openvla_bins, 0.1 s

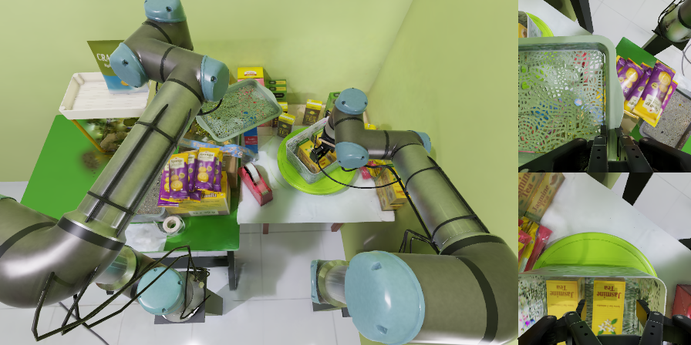R 228 -61 975, -3 39 92, -81 53 -25, 69. L -185 -182 818, 1 48 88, -82 51 -27, 13. Camera 1013, -1 -48 -88

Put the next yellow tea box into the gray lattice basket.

128 127 128 128 128 128 203 128 128 128 128 128 128 0
